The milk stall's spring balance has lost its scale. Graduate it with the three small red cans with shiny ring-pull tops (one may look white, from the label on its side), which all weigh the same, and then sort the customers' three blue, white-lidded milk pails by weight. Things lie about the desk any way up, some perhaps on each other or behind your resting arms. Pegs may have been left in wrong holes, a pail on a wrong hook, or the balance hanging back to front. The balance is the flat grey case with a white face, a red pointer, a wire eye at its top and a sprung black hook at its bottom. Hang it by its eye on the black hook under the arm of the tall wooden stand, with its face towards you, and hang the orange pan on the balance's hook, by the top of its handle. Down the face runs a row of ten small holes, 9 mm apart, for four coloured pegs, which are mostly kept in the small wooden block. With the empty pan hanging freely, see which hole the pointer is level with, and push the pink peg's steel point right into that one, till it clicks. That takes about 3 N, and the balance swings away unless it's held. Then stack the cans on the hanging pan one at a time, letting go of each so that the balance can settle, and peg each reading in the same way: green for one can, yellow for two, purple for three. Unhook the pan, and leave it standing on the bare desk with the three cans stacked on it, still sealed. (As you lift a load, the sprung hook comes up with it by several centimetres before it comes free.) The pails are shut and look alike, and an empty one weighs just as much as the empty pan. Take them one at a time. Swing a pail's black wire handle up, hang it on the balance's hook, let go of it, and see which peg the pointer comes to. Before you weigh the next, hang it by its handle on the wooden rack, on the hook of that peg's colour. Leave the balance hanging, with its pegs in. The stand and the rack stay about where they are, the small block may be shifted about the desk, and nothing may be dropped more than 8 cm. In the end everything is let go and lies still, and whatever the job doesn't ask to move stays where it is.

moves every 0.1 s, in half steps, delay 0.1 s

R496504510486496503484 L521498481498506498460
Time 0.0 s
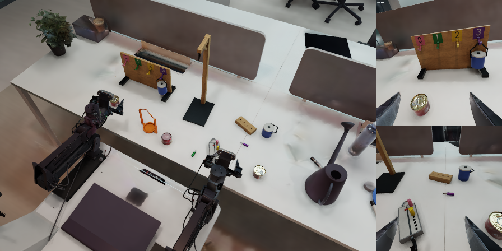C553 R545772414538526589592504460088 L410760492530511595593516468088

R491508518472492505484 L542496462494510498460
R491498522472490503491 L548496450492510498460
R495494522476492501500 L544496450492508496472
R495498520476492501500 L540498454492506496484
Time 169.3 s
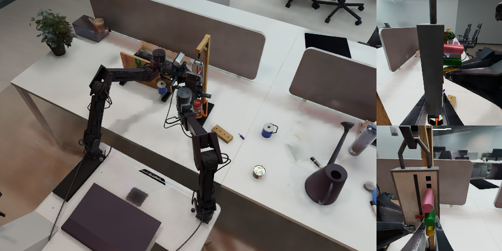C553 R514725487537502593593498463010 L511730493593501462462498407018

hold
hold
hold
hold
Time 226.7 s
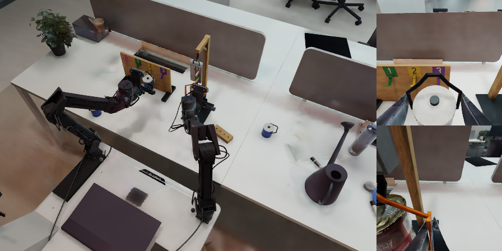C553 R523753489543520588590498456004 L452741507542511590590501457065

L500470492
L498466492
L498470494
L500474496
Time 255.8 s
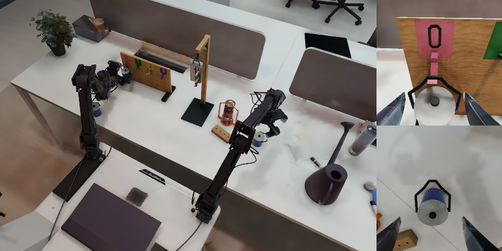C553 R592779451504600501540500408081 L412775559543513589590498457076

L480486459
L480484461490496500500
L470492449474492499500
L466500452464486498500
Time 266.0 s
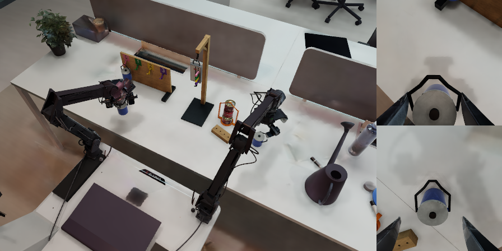C553 R592779451504600501540499408081 L417772493485581557598504521065

L552466510528506501490
L552462510528504499490
L562458509530506499490
L572456505532510499490
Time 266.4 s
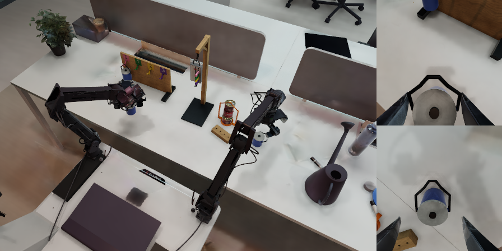C553 R592779451504600501540499408081 L429769491489574566599504512065

L552462508528506499490
L552460510530504497490
L562458507532506497490
L576454503534510495490
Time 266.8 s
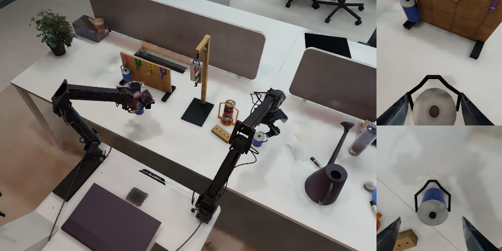C553 R592779451504600501540499408081 L440766489494567574600505504065

L556458506528506495490
L554456508528504493490
L562454507532508495490
L576450501534510493490
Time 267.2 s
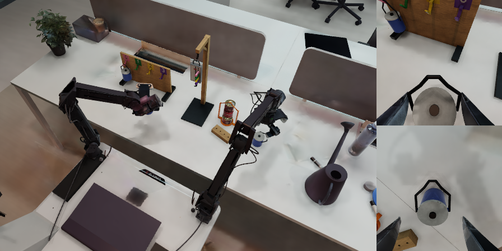C553 R592779451504600501540499408081 L454763487503557582600504494065

L558454505528506493490
L556452504528506491490
L562450503532506493490
L574446499534508489490
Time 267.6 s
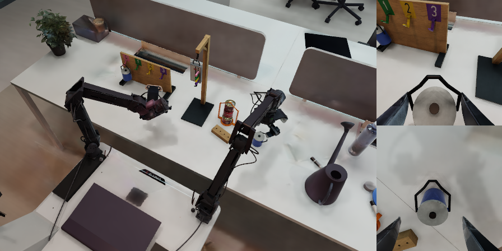C553 R592779451504600501540499408081 L465761486511550586599504485065

L556450502528504489490
L554450502526504489490
L562448501528506489490
L574446495529508485490
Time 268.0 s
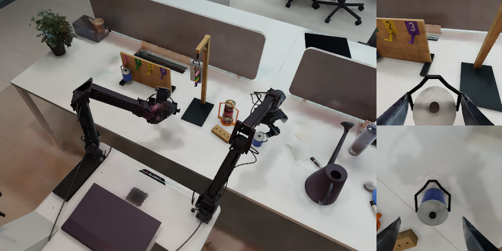C553 R592779451504600501540499408081 L479758484521538590597506475065

L554448498525504485490
L552448498525504485490
L558448499525504485490
L562450493523506483490
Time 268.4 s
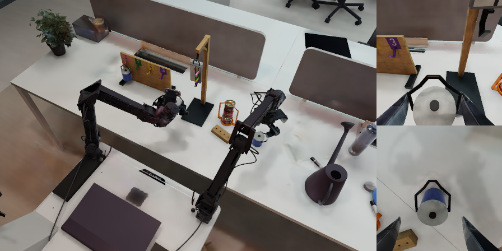C553 R592779451504600501540499408081 L489755483529528591594506468065

L552450494519504481490
L530454499513500483490
L524458499511500484490
L526462497509500484490
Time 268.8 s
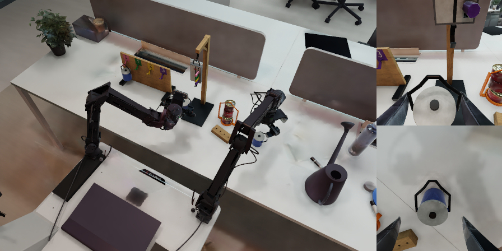C553 R592779451504600501540499408081 L498752481536519592592507462065

L528462497509502484490
L524464497507502484490
L520464499507502484490
L518464497507502484490
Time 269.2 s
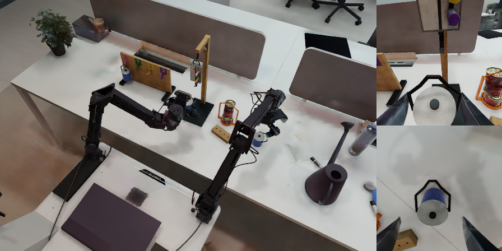C553 R592779451504600501540499408081 L502751481538515591592508461065

L518464497505502484490
L520464495505502484490
L518466497505502484490
L512468497503500484490
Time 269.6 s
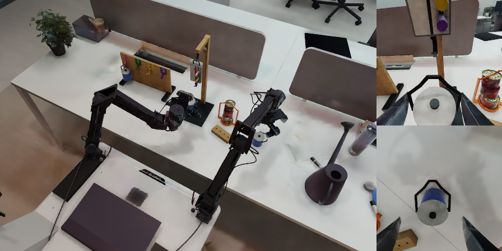C553 R592779451504600501540499408081 L505750480540513591591508459065

L506468498503500484490
L504468500501498484490
L504470500501498486490
L502472500501498486490
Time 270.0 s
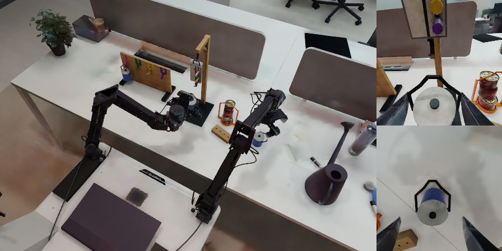C553 R592779451504600501540499408081 L506750480541512591591507458065

L502474500501498488490
L500478500501498488490
L500484500500500492490
L500490500
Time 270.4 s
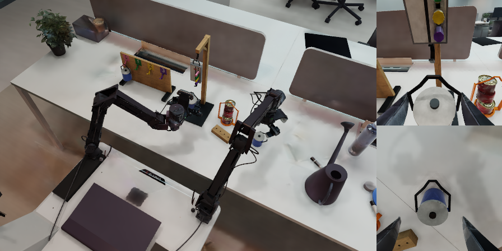C553 R592779451504600501540499408081 L506748480540510591591504459065

L500494500
L500494500
L500494500
hold
hold
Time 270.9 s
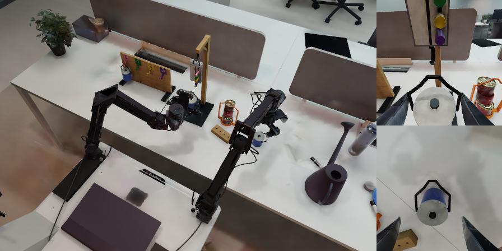C553 R592779451504600501540499408081 L506747480540509591591503459065

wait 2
L507500524
L512500551
L517502563
L521510559
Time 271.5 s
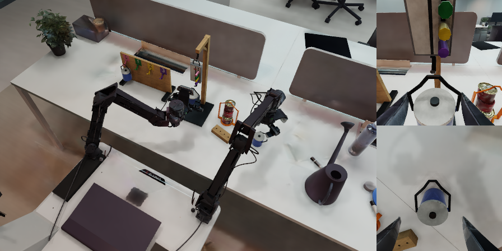C553 R592779451504600501540499408081 L507745486541508591591500459065

L522524541500502506490
L523532527500504506490
L515540517
L510538510
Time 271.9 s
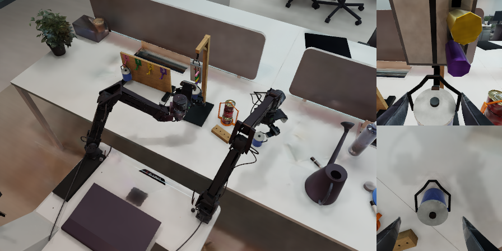C553 R592779451504600501540499408081 L510748494540509591591501459065

L506530504
L504520502
L500522502
L500524502
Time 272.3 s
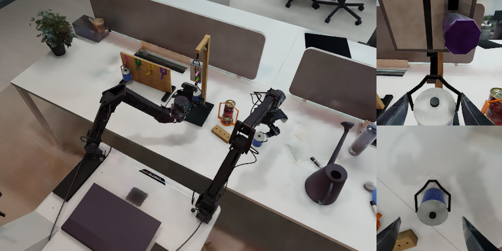C553 R592779451504600501540499408081 L511751495541509591591501459065

L500528502
L502532502
L502534502
L500530500
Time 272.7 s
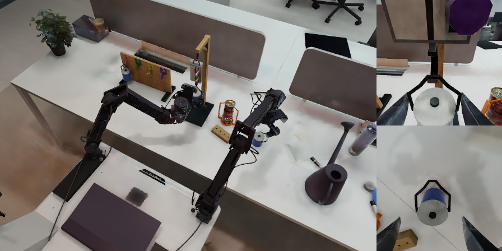C553 R592779451504600501540499408081 L512753495540508591591500459065

L500524500500500506490
L500520500
L500520500500500506490
L500518500500500506490
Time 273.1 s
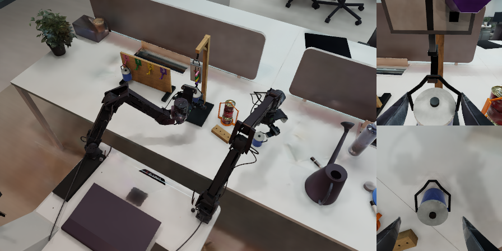C553 R592779451504600501540499408081 L512754495541508591591500459065

L500518500500500506490
L498516500
L498510500
L500506500
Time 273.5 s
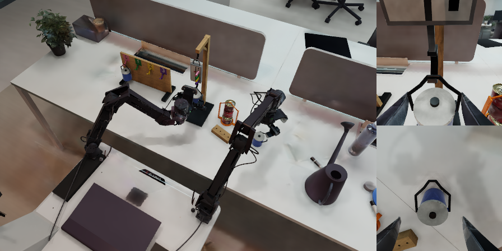C553 R592779451504600501540499408081 L512756495540509591591501459065

L500504500
hold
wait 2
L500502500500500502520
L500502500500500502520
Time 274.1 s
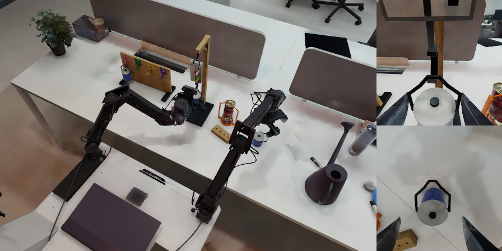C553 R592779451504600501540499408081 L512756495540509591591502459068

L500502500500500500516
hold
hold
hold
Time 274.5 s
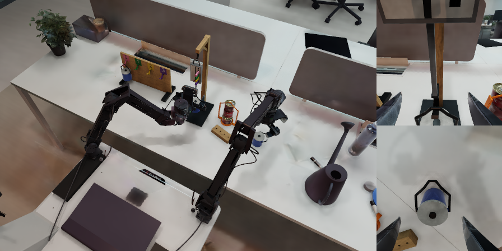C553 R592779451504600501540499408081 L512756495540508591591501459084

hold
hold
hold
hold
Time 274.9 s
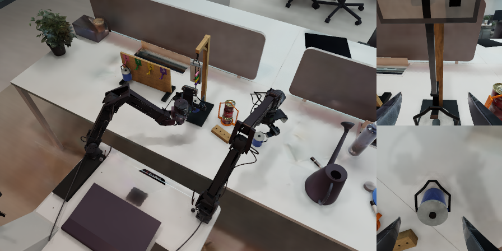C553 R592779451504600501540499408081 L512756495540508591591501459084

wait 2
L500520500
L500532498
L498534496
L500516498
L500510498
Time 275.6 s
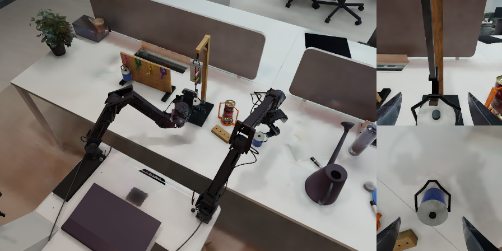C553 R592779451504600501540499408081 L511762495540509591591503459084

L500512498
L500516496
L500514496
L500512496
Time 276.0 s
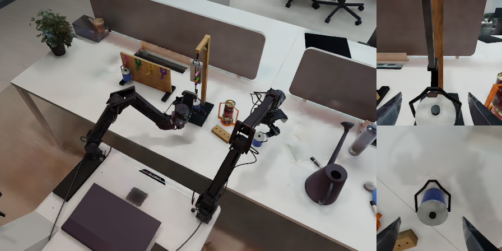C553 R592779451504600501540499408081 L511764494540509591591502459084

L500512498
L500512498
L500506498
hold
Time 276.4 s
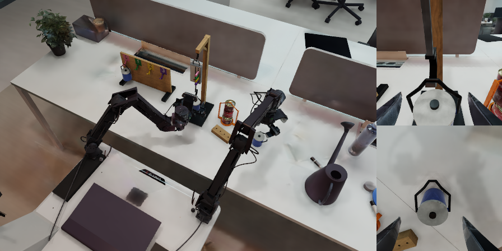C553 R592779451504600501540499408081 L512767494541509591591502459084

hold
hold
L500498498500500500460
L500500500500500500460
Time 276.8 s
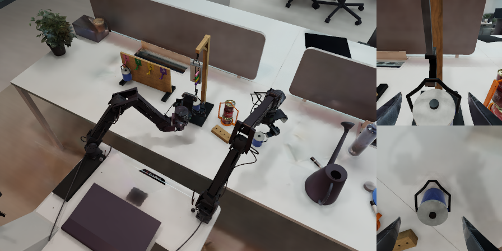C553 R592779451504600501540499408081 L512767494541509591591502459077

L498500500500500500460
L500500500500500500460
L500500500500500500460
L500498500500500500460
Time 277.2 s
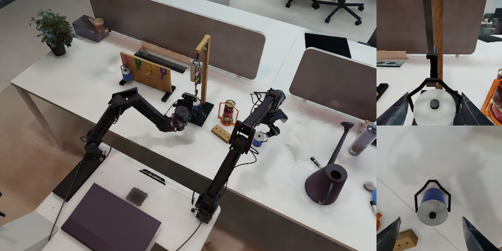C553 R592779451504600501540499408081 L511767494540509591591502459065

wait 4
L500480500
L500460500
L500440500
L500430498
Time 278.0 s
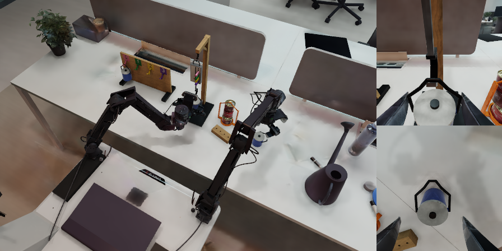C553 R592779451504600501540499408081 L511764494540510591591503459065

L500430498
L500428498
L500428500
L498428500
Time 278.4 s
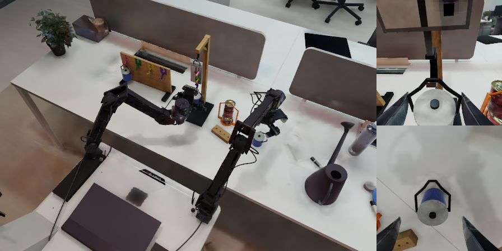C553 R592779451504600501540499408081 L512754494541511591591505459065

L498446500500500494490
L498462500500500492490
L500472500502498490490
L500472502502498490490
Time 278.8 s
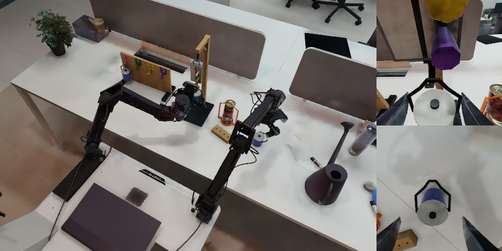C553 R592779451504600501540499408081 L512749494541512591591507458065

L500470502503498488490
L500470502503498488490
L498474502502498490490
L498482502500500494490
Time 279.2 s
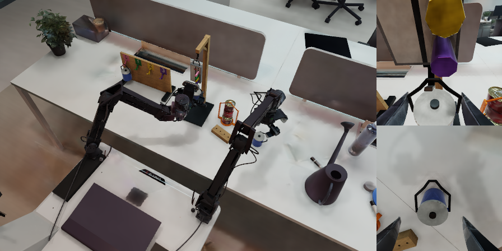C553 R592779451504600501540499408081 L512748494541511591591504459065

L498488500
L500494500
hold
hold
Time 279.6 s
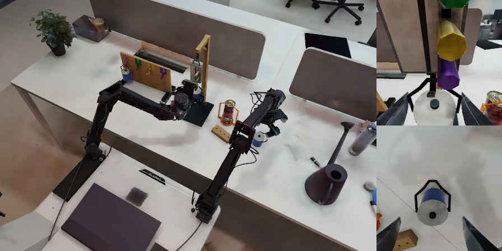C553 R592779451504600501540499408081 L512746494541510591591503459065

hold
L493502488
L483502475
L476506455
L470506443
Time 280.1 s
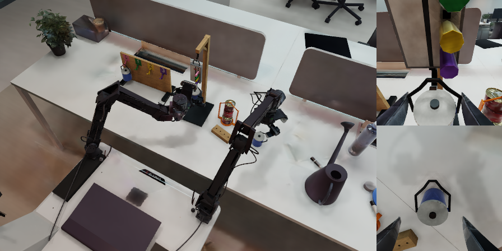C553 R592779451504600501540499408081 L510746491541510591591503458065

L455516474
L440524509
L439528529
L444528536
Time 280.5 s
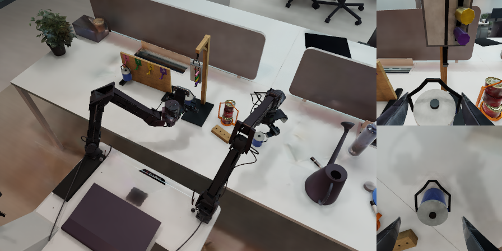C553 R592779451504600501540499408081 L501749487541510591591503459065

L450528538498502500490
L450530542
L467520529
L467520527
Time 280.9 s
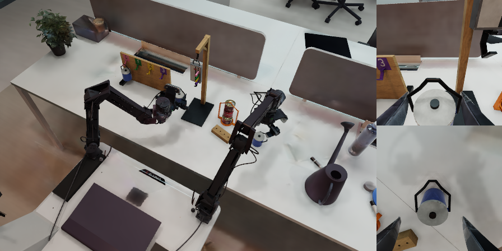C553 R592779451504600501540499408081 L490753495540511591591504459065

L459524530
L446530542500502500490
L463520532
L467518529500504498490
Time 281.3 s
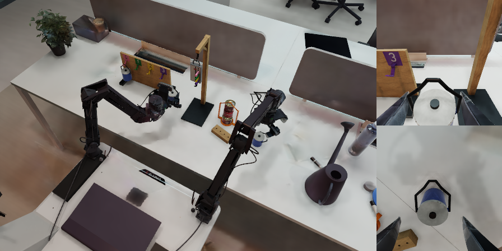C553 R592779451504600501540499408081 L481758501539512591592503460065

L463524530500506498490
L448530542
L463520528
L467518525500504500490
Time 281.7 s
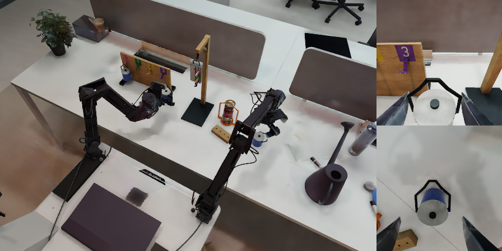C553 R592779451504600501540499408081 L472763509539513591592503460065

L465520528500506498490
L456524534
L463520528500502500490
L483514513
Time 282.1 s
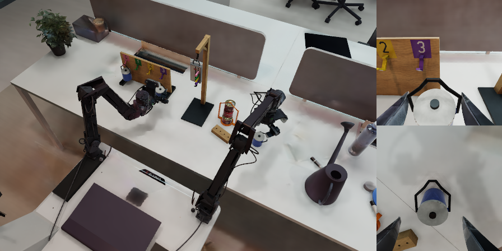C553 R592779451504600501540499408081 L465766515540514590591502459065

L490514508
L488514509
L483516513
L483514511
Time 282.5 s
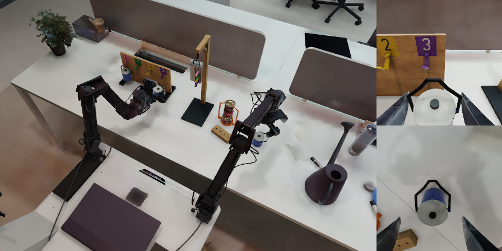C553 R592779451504600501540499408081 L462767517542514589590501457065

L488512507
L490510506
L490512506
L490512506
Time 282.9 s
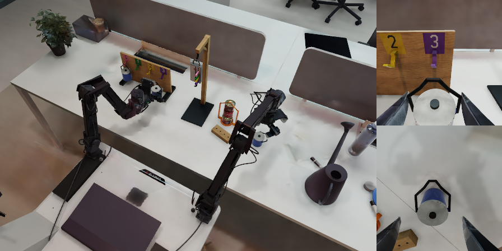C553 R592779451504600501540499408081 L460769519542515590590501457065

L492510506
L496506500
L500504498
L500504498
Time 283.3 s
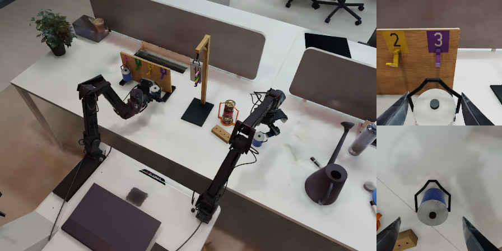C553 R592779451504600501540499408081 L458770520542515590590501457065

L500504498
L500504498
L498504498
hold
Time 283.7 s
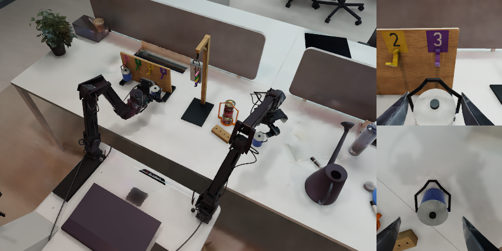C553 R592779451504600501540499408081 L458770520543514589590502457065

hold
hold
hold
L513498521
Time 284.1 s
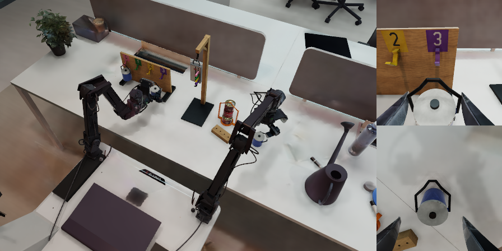C553 R592779451504600501540499408081 L458770520543514589590502457065

L524496541
L519496533
L517502529
L517506531
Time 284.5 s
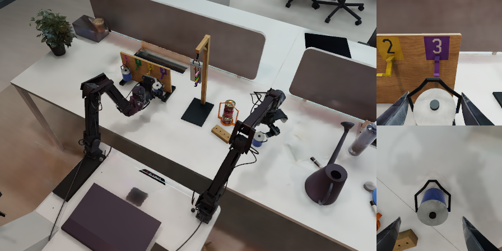C553 R592779451504600501540499408081 L461769525542513590590501457065

L519504531
L513508527
L511512521
L509514514
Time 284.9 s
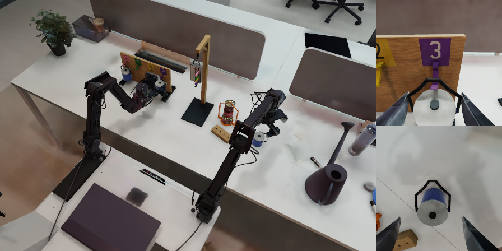C553 R592779451504600501540499408081 L465771531542514589590501457065

L506506510
L504506506
L502508504
L502510504
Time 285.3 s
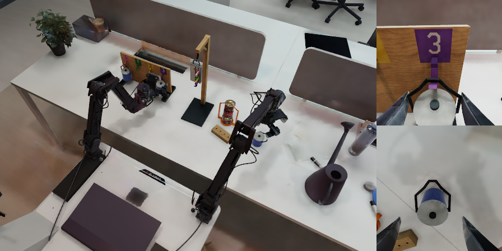C553 R592779451504600501540499408081 L465773532543515589590502457065

L502508504
L502506502
L502504500
L502504500
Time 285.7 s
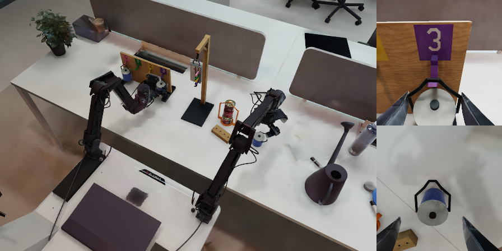C553 R592779451504600501540499408081 L465774533543514589590501457065

L500504500
L500504500
L500504500
L500504500
L500504500
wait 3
L498502500498500502514
